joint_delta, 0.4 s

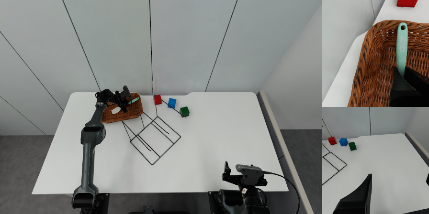R joints -4 1 -30 -9 63 3, 106 -338 284, 85 -14 -51, -15 -99 1, 100. L joints -1 156 -141 -30 61 75, 594 199 48, 31 -43 -85, -90 -43 -12, 13. Camera -105 10 1067, 55 -2 -83, -2 -100 2

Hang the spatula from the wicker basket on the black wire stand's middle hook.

L501505491496507498496
